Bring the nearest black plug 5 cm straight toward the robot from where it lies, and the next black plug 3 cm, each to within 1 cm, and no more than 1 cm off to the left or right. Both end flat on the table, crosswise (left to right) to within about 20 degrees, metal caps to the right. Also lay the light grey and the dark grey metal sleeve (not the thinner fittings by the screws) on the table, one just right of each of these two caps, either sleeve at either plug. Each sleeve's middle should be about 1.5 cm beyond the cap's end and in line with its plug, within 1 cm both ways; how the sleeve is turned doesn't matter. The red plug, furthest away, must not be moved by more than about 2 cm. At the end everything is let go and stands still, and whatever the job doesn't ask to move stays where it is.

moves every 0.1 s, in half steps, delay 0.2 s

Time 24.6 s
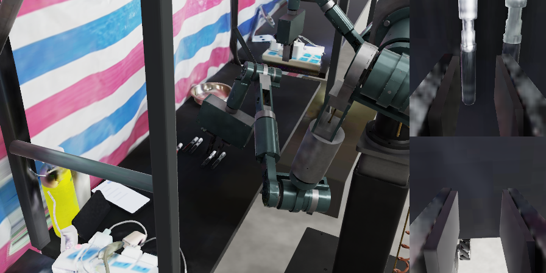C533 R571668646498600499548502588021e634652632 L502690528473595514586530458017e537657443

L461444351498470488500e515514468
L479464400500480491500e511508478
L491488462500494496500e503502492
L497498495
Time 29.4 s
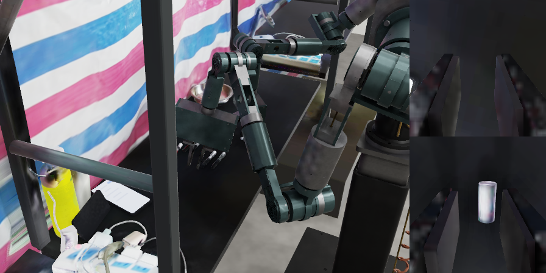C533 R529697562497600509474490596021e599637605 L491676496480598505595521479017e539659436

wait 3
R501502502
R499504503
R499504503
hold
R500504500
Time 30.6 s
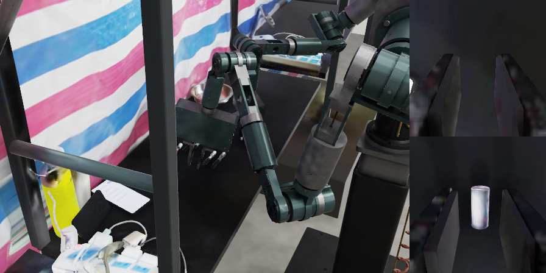C533 R529698563497599509474490596021e599637606 L491676496480598505595521479017e539659436

R501504502
R501504502e495492507
R500504500e495492507
R499504503
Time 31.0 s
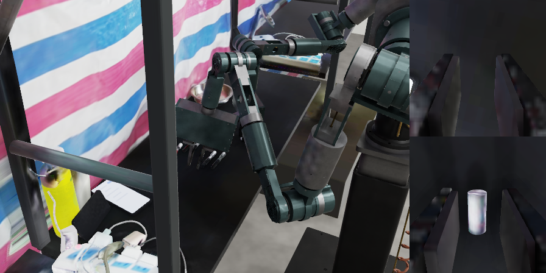C533 R529699563497599510474490596020e599637606 L491676496480598505595521479017e539659436

R500504500
R500500500
R500500500
hold
R500500500
R501498502
R501498502
hold
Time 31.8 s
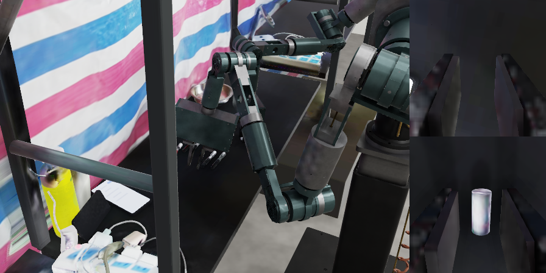C533 R529699563497600509474490596020e599636607 L491676496480598505595521479017e539659436

hold
hold
R500500500500500500486
R500500500500500500486
hold
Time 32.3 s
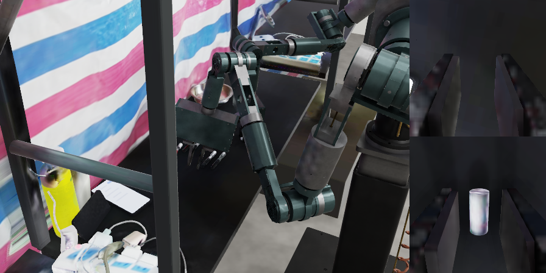C533 R529699563497599510474490596014e599636607 L491676496480598505595521479017e539659436

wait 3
R500486500
R500472500
R500468500
R497466499
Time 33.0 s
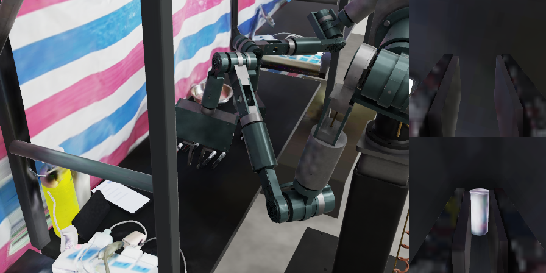C533 R529698563497599510474490596008e599636607 L491676496480598505595521479017e539659436

R499482498
R500496500
hold
hold
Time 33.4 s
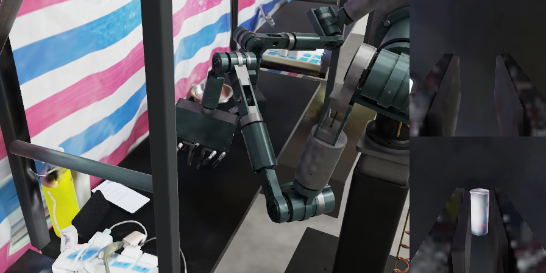C533 R529693563497599510474490596008e598634608 L491676496480598505595521479017e539659436

hold
R495500496500496500500e496498497
R489502488499486498500e492494493
R482504478499472498500e486488487
R473506466497462499500e481482481
R468506460497456499500e478478475
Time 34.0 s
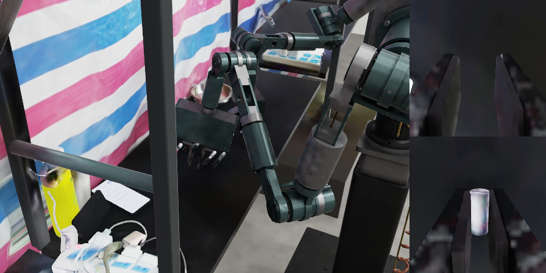C533 R528694563497599510467490594008e597633607 L491676496480598505595521479017e539659436

R465504459500450500500e476476472
R467504459500448500500e476474472
R468504460500450500500e479474473
R469502467501456502500e482476473
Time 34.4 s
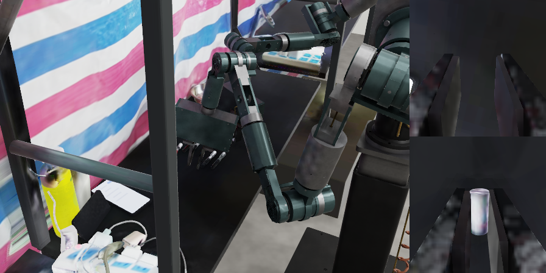C533 R521695554495600507435491576008e592629602 L491676496480598505595521479017e539659436

R474502473501462502500e484478479
R481502481501470502500e489482483
R490500489503484501500e494490489
R497500495e497496495
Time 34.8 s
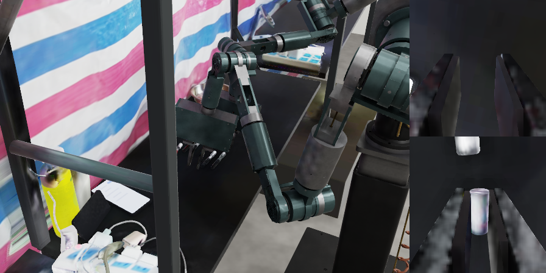C533 R515696548492600505416491553008e588624597 L491676496480598505595521479017e539659436

hold
hold
hold
hold
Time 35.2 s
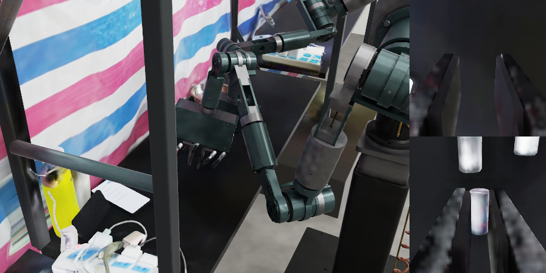C533 R514696546491600505412490547008e587622595 L491676496480598505595521479017e539659436

R502502499
R504504498
R505506497
R505506497
R502506499
R500506500
R502504499
R502504499
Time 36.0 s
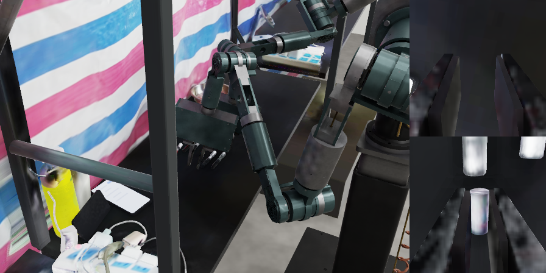C533 R514697546491599505412490547008e588623595 L491676496480598505595521479017e539659436

R500506500
R500506500
R502504499
R502504499
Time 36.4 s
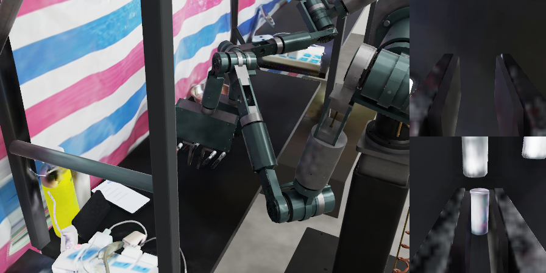C533 R514698546491599505412490547008e588623595 L491676496480598505595521479017e539659436

R500506500
R500506500
R500504500
R500504500
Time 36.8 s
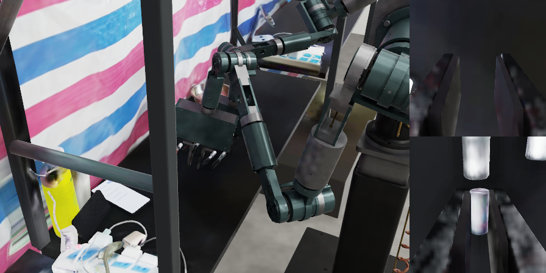C533 R514699546491599505412490547008e588623595 L491676496480598505595521479017e539659436

hold
hold
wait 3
R502502499500500500512
R502502499500500500512
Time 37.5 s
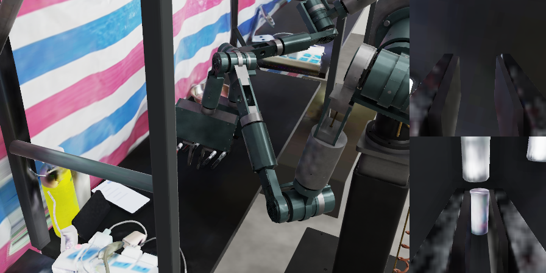C533 R514699546491599505412490547008e588624594 L491676496480598505595521479017e539659436

hold
hold
hold
hold
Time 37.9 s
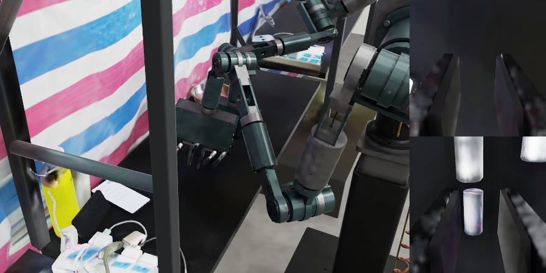C533 R513699546490599506412489547019e588624595 L491676496480598505595521479017e539659436

R502488499
R504474498
R501470497
R501470497
R502482499
hold
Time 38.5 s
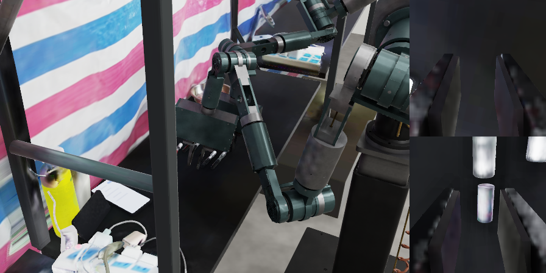C533 R515695544491599505412490546019e588623595 L491676496480598505595521479017e539659436

hold
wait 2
R499502503498502501500e501500502
R496502509498510501500e500500504
R492502520499520498500e500498504
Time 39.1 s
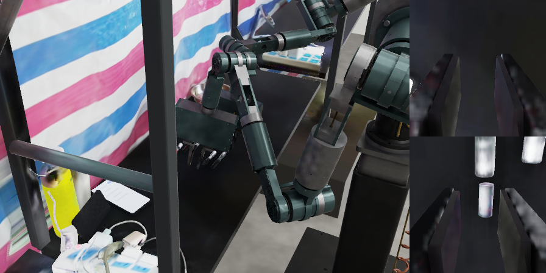C533 R515693544491599505412490546019e587622595 L491676496480598505595521479017e539659436

R489502526497528499500e499496507
R486504534497538499500e498496513
R485504544497546499500e498494514
R483504550496550500500e498496517
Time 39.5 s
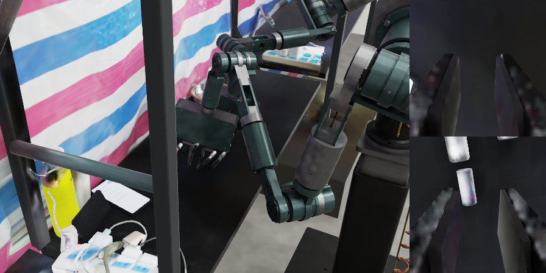C533 R513694548492600505422491562019e587622597 L491676496480598505595521479017e539659436

R481506555496554500500e499494519
R482504557497560499500e498492517
R482502561497562499500e498492517
R482502561496564500500e499492521
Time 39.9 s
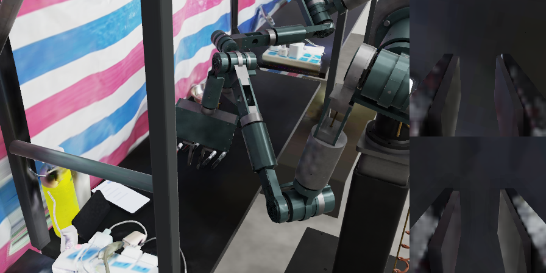C533 R510695559495600504453494588019e587621600 L491676496480598505595521479017e539659436

R484504565495566498500e498492522
R486502564495564498500e498490522
R489502560496562500500e499492521
R489502557497560499500e499492521
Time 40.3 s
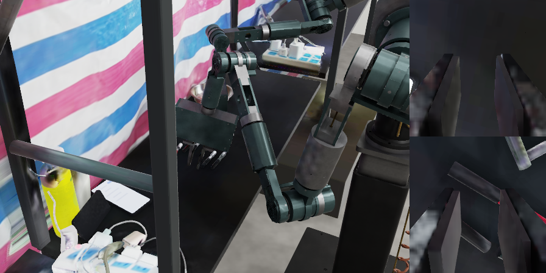C533 R506696573497600503502497600019e586619604 L491676496480598505595521479017e539659436

R490500555497556499500e498490517
R492498549497552499500e499492516
R494500544497546499500e500492513
R495500539497540499500e500494513
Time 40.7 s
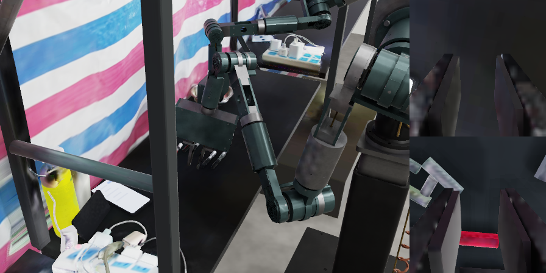C533 R504696585499600501546499589019e586617608 L491676496480598505595521479017e539659436

R498500530499532498500e501494511
R497498520500522500500e499496507
R499498512498512501500e501500506
Re501500502
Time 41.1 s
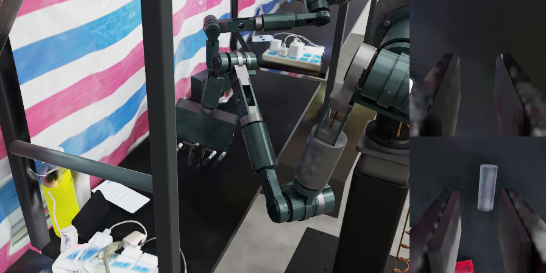C533 R503696593500600500569500572019e586616611 L491676496480598505595521479017e539659436

hold
hold
hold
hold
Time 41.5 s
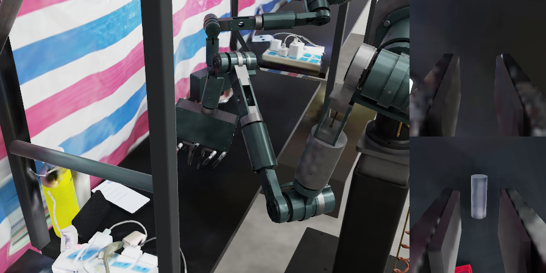C533 R503696594500600500572501570019e586616612 L491676496480598505595521479017e539659436

R500504500
R500504500
R500504500
R500504500
R499504498
R500506500
R500506500
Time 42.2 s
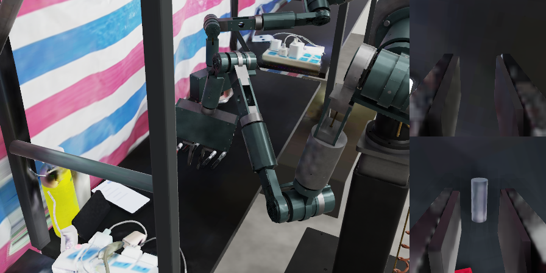C533 R503696594499600500572501569019e586616612 L491676496480598505595521479017e539659436

R500504500
R502504499
R500504500
R500506500
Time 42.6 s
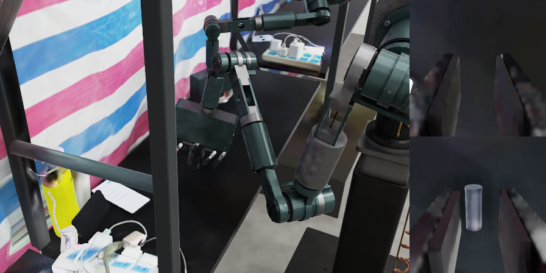C533 R503698595500600500573501569019e586616612 L491676496480598505595521479017e539659436

R500504500
R500504500
R500506500
R500504500
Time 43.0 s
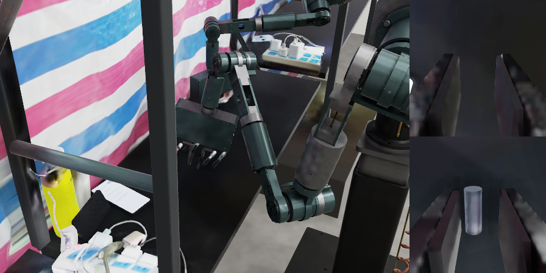C533 R503698595499600500573501569019e586616612 L491676496480598505595521479017e539659436

R500504500
R500504500
R501504497
R502506499
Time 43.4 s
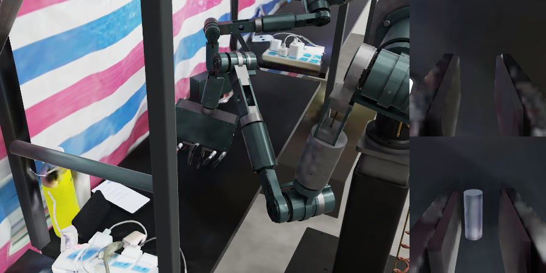C533 R503699595499600500573501569019e586616611 L491676496480598505595521479017e539659436

R500506500500502500500
R500500500
R500500500
hold
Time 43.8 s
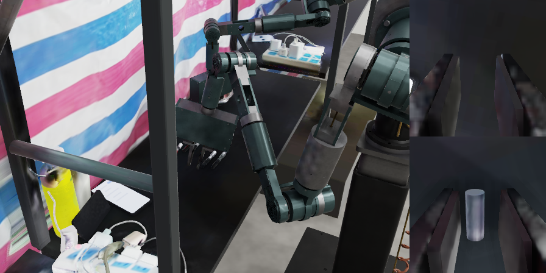C533 R503700595499600500573501569019e586616611 L491676496480598505595521479017e539659436

R500500500
R502498499
R503496501
hold
R500502500
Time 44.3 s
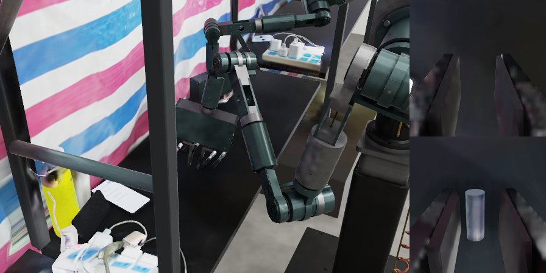C533 R503700595499600500573501569019e586616611 L491676496480598505595521479017e539659436

R500504500
R500504500
hold
R500504500
R500500500
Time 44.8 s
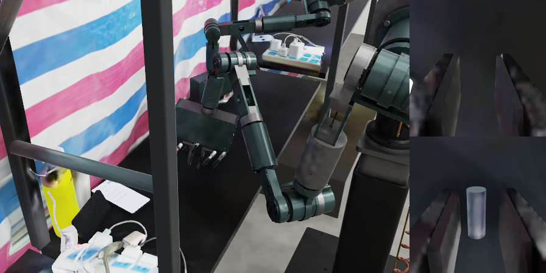C533 R503700594499600500573501569019e586616611 L491676496480598505595521479017e539659436

R500500500
hold
R500500500
R501498502
R503496501
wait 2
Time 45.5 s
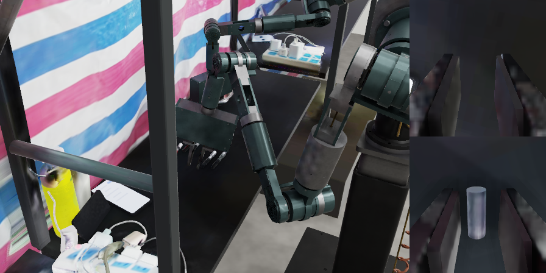C533 R503700594499600500573501569019e586616611 L491676496480598505595521479017e539659436

hold
hold
R500500500500500500487
R498500501500500500487
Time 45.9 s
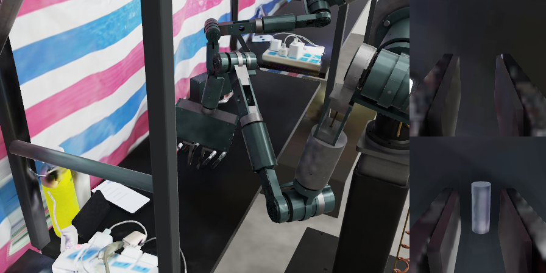C533 R503699594499600499572501569019e587617611 L491676496480598505595521479017e539659436

hold
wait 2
R500486500
R500472500
R498468501
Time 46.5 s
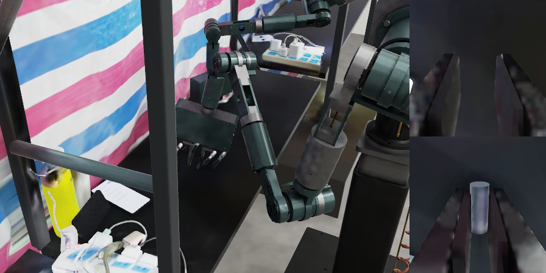C533 R503699594499600499572501569008e587616611 L491676496480598505595521479017e539659436

R498468501
R498482501
R498496501
hold
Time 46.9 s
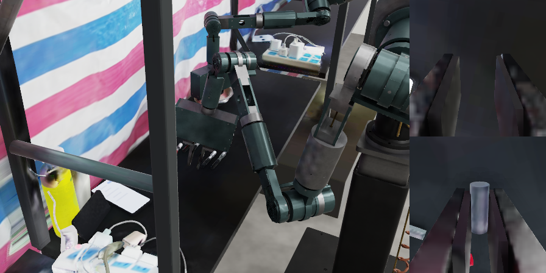C533 R503693593499600499572501569008e587616613 L491676496480598505595521479017e539659436

hold
R499500498500498500500e500500500
R501500493500492500500e501502497
R500502487501482502500e500504496
R498504479501474502500e499502494
R500502470501468502500e499502489
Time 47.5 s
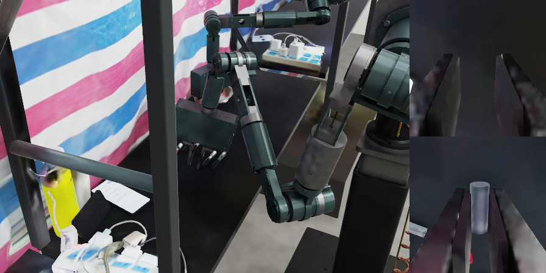C533 R503693593499600500570501572008e587616613 L491676496480598505595521479017e539659436

R500502466501462502500e499504489
R500504462501456502500e499504485
R500504457502450504500e499504485
R500504453502446504500e499504485
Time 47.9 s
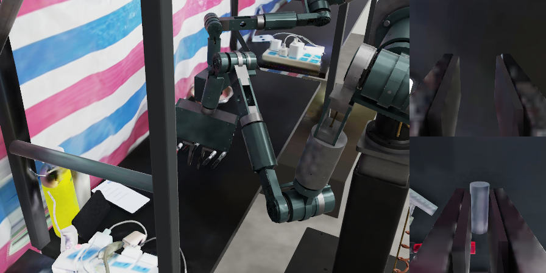C533 R503694588498600500548501588008e587616611 L491676496480598505595521479017e539659436

R501504450504444503500e499504480
R502504447504442503500e499506480
R503502446502440504500e500506482
R505502445502440504500e501506484
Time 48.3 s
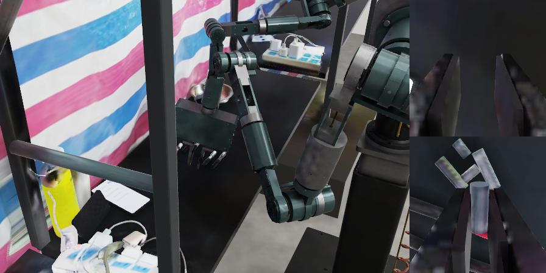C533 R503694578496600501508500600008e586617608 L491676496480598505595521479017e539659436

R505504445505440504500e500504482
R507502444505442504500e499504480
R508500446504444503500e499504480
R507500449504446503500e500504482
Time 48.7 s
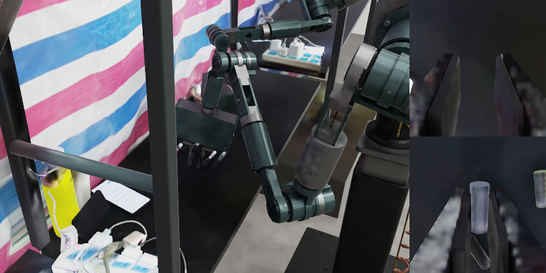C533 R504695566492600501462496592008e586618604 L491676496480598505595521479017e539659436

R506500452505450504500e501504484
R507502458504454503500e501504488
R507500462502460504500e501502488
R507500467502466504500e501504493
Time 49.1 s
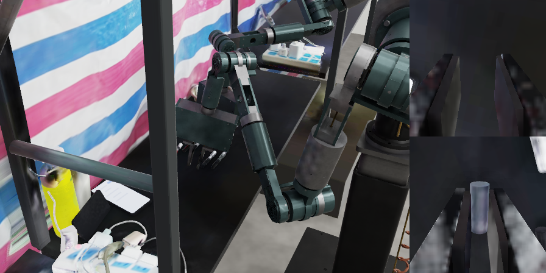C533 R506695555490599500428493569008e586619600 L491676496480598505595521479017e539659436

R507500474503472501500e499502489
R504500482503480501500e500500491
R501500488501488502500e501500497
R500500496e500500500
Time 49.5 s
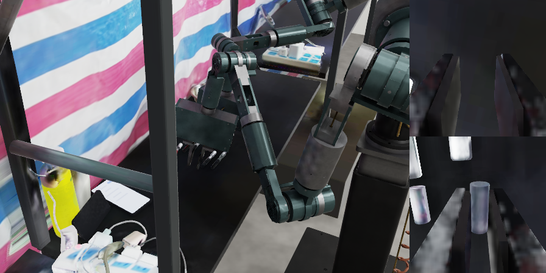C533 R507695549488599499414490550008e586620598 L491676496480598505595521479017e539659436

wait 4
R502502499
R504506500
R506506499
R504504498
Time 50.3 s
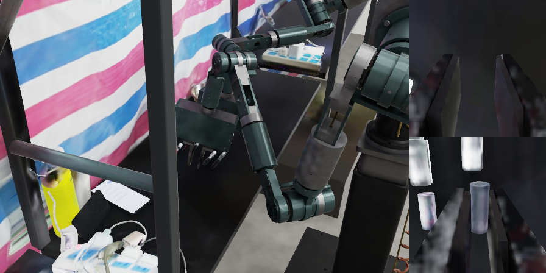C533 R507695547488599499412490547008e586620598 L491676496480598505595521479017e539659436

R502506499
R502506499
R502506499
R502504499
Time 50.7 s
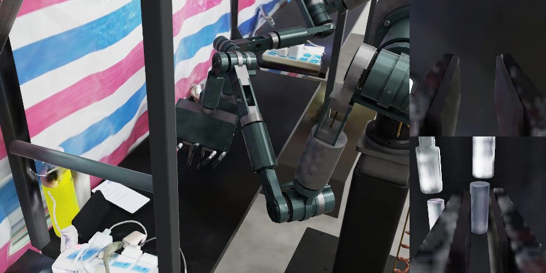C533 R508696546487599498412490546008e586620597 L491676496480598505595521479017e539659436

R500504500
R500504500
R503506501
R500506500
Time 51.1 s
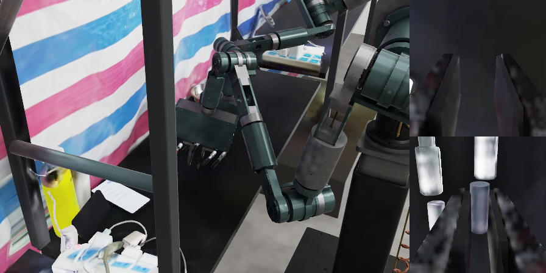C533 R508697546487599498412490546008e587621597 L491676496480598505595521479017e539659436

R500506500
R500504500
R500504500
R502506499
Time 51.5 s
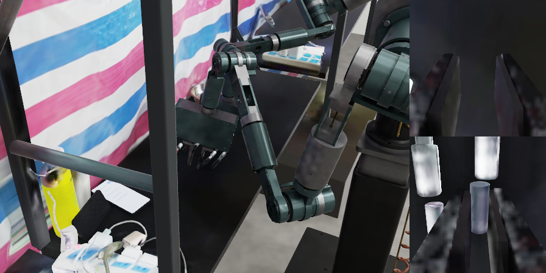C533 R508698546487599498412490546008e587621597 L491676496480598505595521479017e539659436

hold
hold
hold
hold
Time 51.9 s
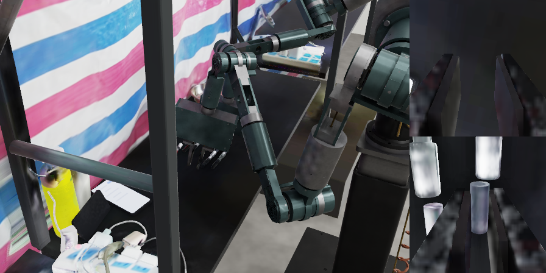C533 R508698546487599498412490546008e587621597 L491676496480598505595521479017e539659436

hold
R500500500500500500509
R500500500500500500509
hold
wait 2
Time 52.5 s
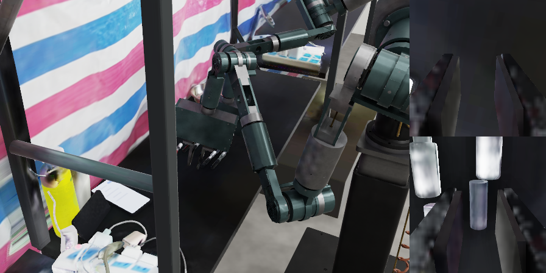C533 R508699546487599498412490546016e587621597 L491676496480598505595521479017e539659436

hold
R504468503
R507438505
R506430511
R506430515
